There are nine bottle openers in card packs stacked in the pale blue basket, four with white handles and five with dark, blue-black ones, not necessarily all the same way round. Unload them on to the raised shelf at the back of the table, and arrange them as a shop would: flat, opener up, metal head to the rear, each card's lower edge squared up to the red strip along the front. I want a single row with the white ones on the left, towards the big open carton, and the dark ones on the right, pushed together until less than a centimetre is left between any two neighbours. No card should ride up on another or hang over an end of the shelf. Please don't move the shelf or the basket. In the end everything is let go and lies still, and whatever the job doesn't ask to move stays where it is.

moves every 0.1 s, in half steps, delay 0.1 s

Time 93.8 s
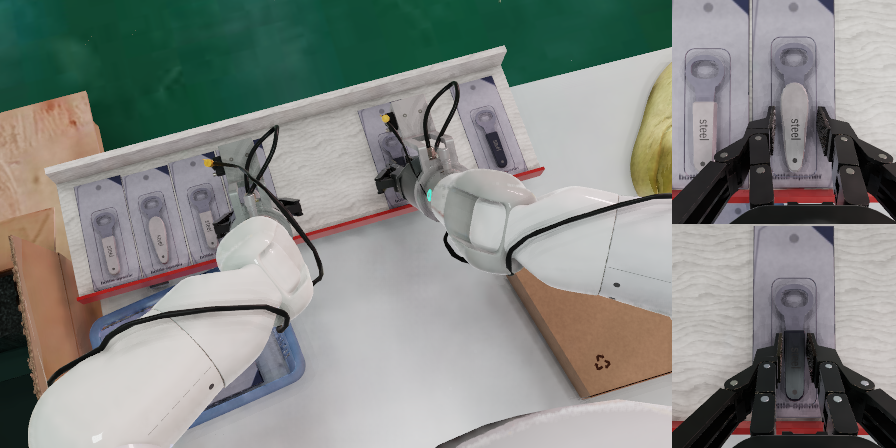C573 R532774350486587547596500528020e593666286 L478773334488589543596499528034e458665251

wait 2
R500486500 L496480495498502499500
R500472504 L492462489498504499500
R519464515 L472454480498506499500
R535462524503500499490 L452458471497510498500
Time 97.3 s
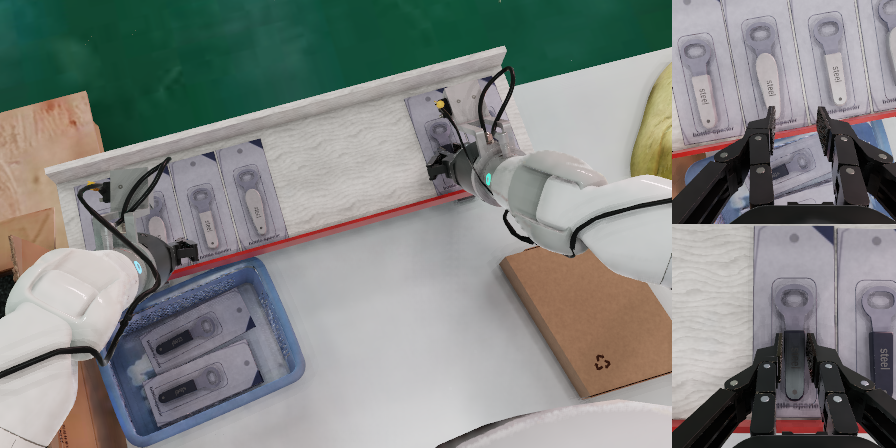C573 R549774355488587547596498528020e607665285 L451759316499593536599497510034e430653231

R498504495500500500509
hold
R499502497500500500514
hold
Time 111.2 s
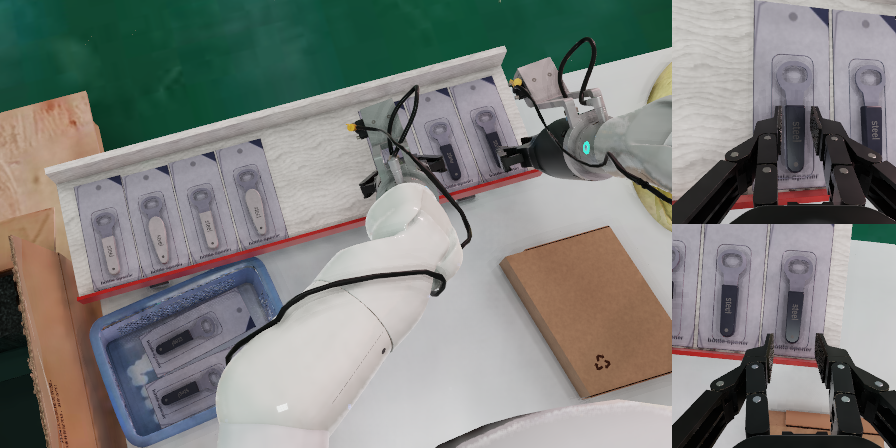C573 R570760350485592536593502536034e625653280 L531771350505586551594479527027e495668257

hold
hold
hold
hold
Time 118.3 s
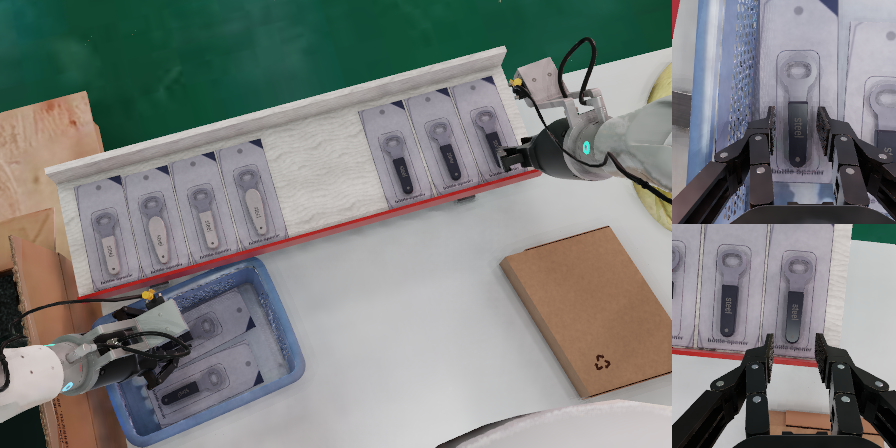C573 R570760350485592536593502536034e625653280 L450794289535590526548507412034e428676219

L504512497
L500514496
L502508497498500499466
L503504499498500499466
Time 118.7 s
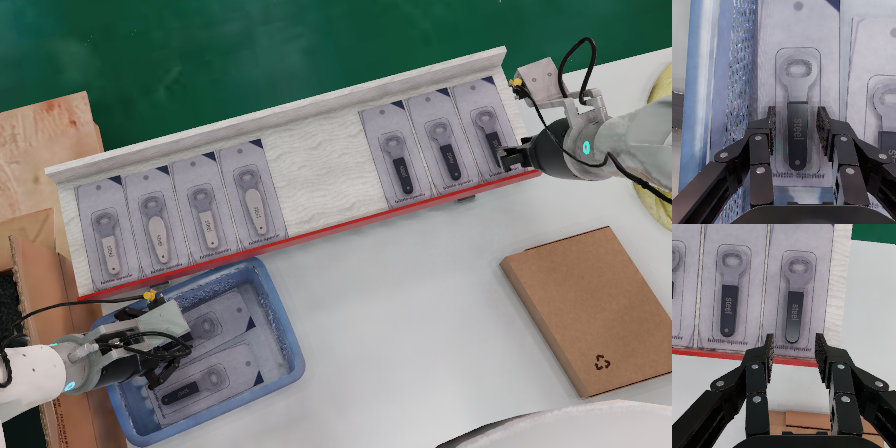C573 R570760350485592536593502536034e625653280 L450796289535590525548506412028e430677220

L502502501500502500478
L500500500500502500481
L500500500500500500481
L500502500500500500481
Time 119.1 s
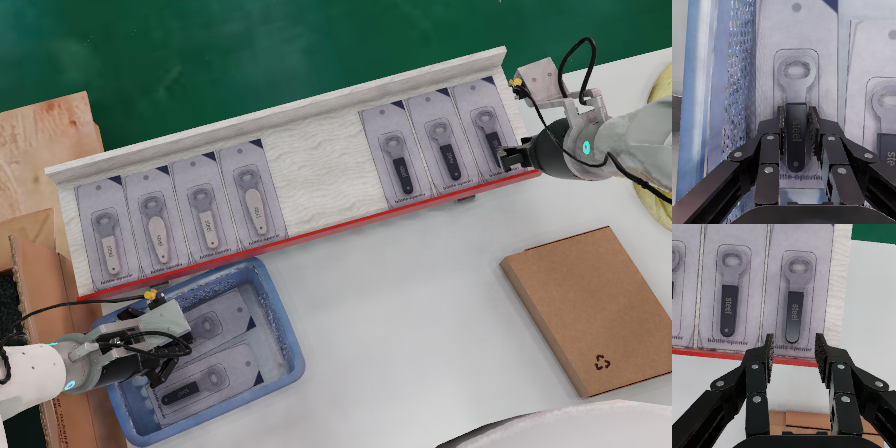C573 R570760350485592536593502536034e625653280 L451796289536590525547506412020e430678221

hold
hold
hold
hold
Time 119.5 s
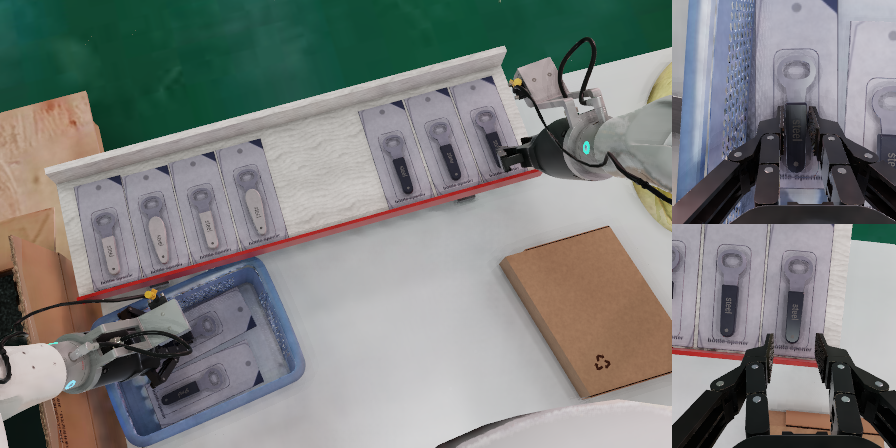C573 R570760350485592536593502536034e625653280 L451796290536590525547506412020e430677221

L499480497
L499458497
L494424503
L488404505
L492388507502498501490
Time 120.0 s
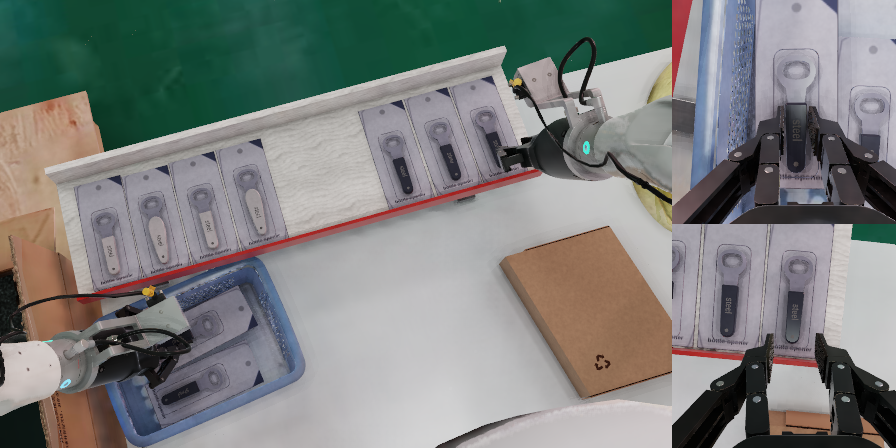C573 R570760350485592536593502536034e625653280 L452787289536590524547505412020e426672218

L494382510
L517402530502484501490
L540424550503470499490
L553458553504470497490
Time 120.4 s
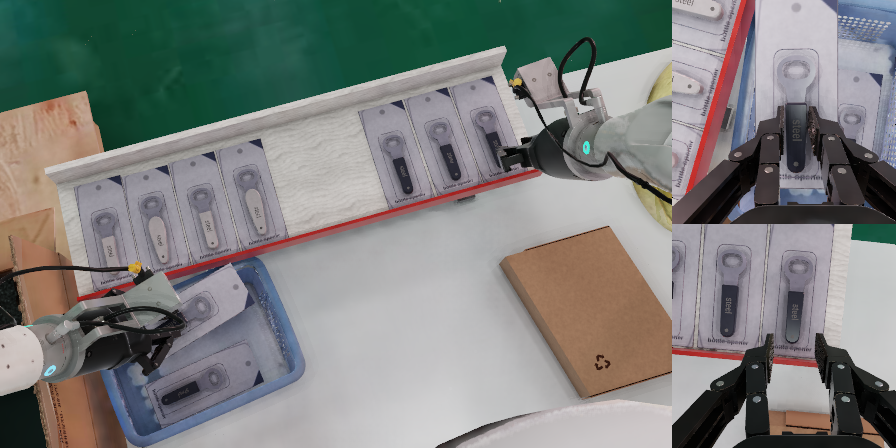C573 R570760350485592536593502536034e625653280 L455767292534590527556503417020e421661214

L547482554503470499490
L536496539502480501490
L545494542503482499490
L549496548499474497490
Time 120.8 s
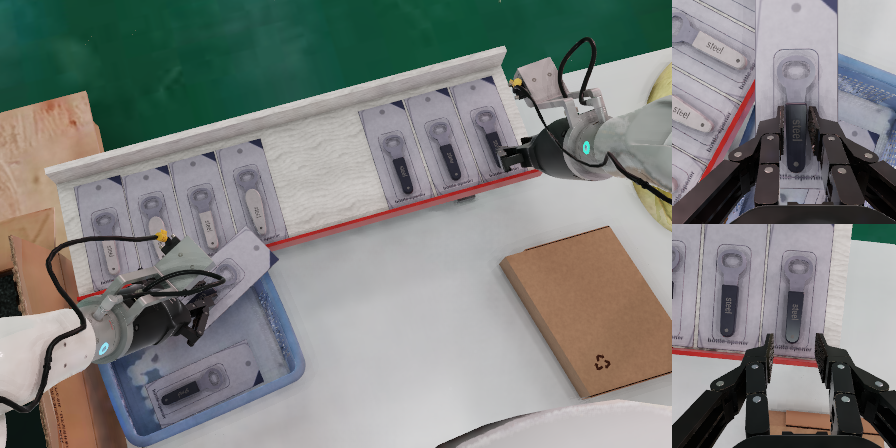C573 R570760350485592536593502536034e625653280 L464764301529589534573502431020e422658216

L550494542499482497490
L551492545499482497490
L551494547495476497490
L553492544497482498490
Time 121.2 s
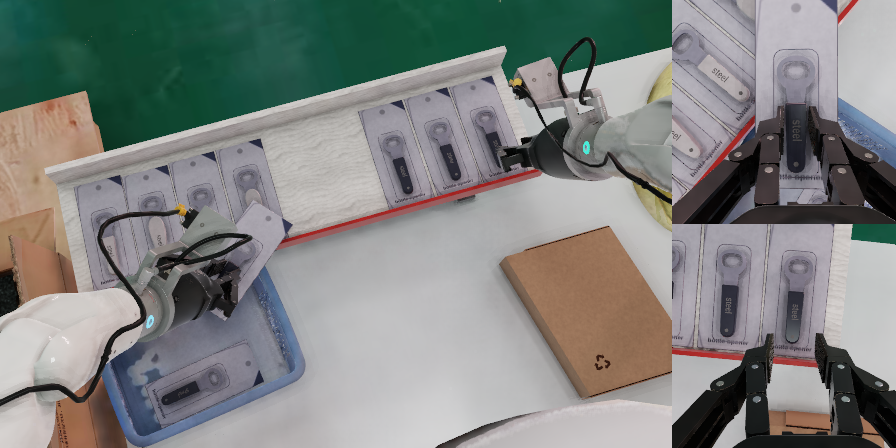C573 R570760350485592536593502536034e625653280 L473764309525590536585498447020e426657224

L552492546498480499490
L552498546497474501490
L550494537499484502490
L554492539501482503490
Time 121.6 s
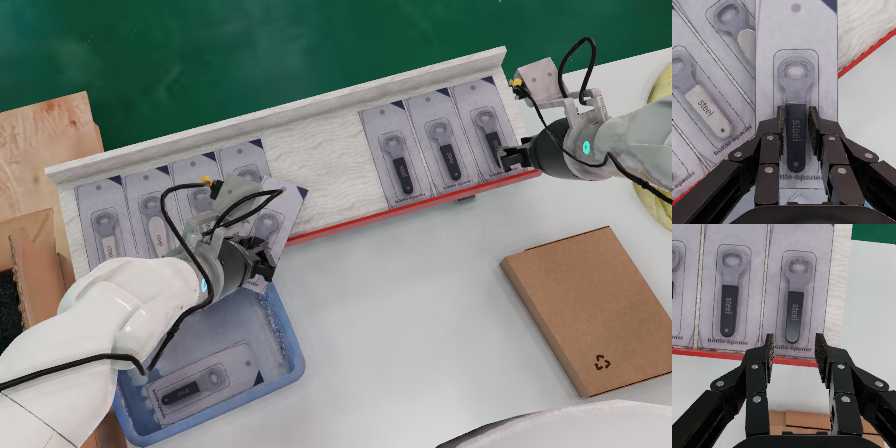C573 R570760350485592536593502536034e625653280 L482764318519590538593495464020e434656235

L551496545501470503490
L547494535503484504490
L548494536505484503490
L543498545508470502490
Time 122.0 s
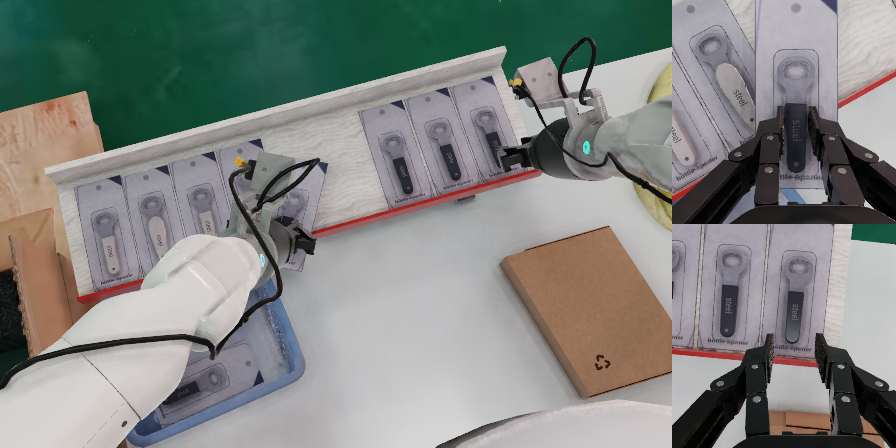C573 R570760350485592536593502536034e625653280 L491764325512590541598496481020e445656244

L545496534507484504490
L551500529503486502490
L545500539503472499490
L550498533503480499490
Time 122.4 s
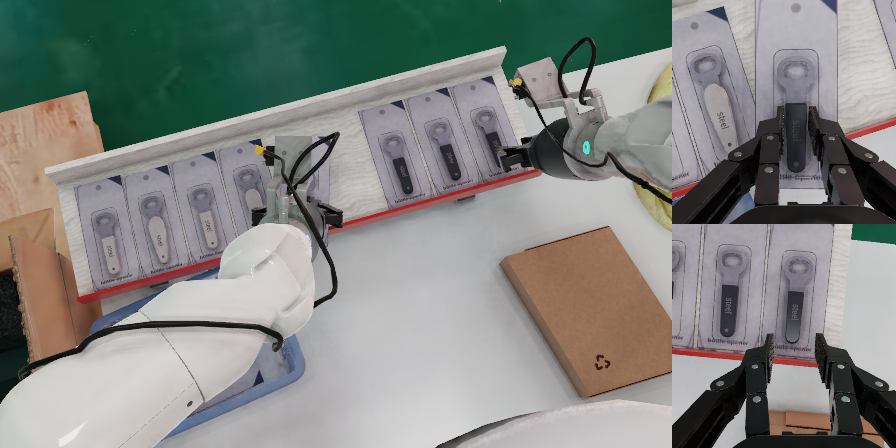C573 R570760350485592536593502536034e625653280 L497763333503589546600497501020e457657251

L559498533501482498490
L550502537498474499490
L555500533499478497490
L555512520499486497490
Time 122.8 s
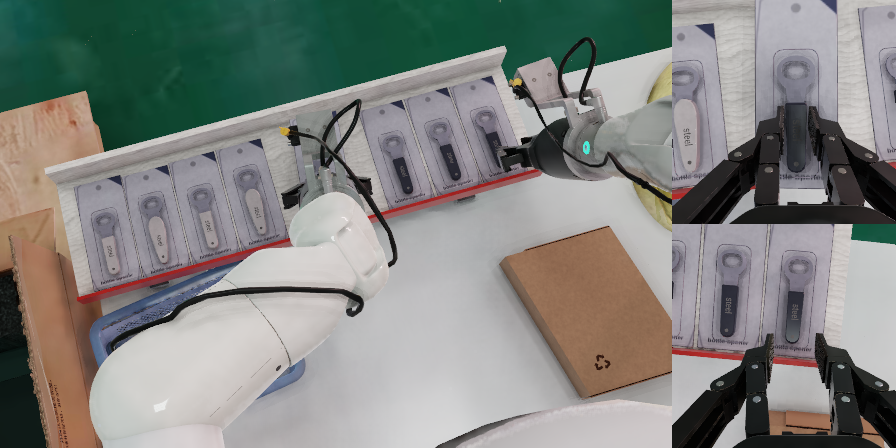C573 R570760350485592536593502536034e625653280 L505763342495588547598496518020e474659257

L537520512498490499490
L530520508500492500490
L526516508501494498490
L519512506501496498490
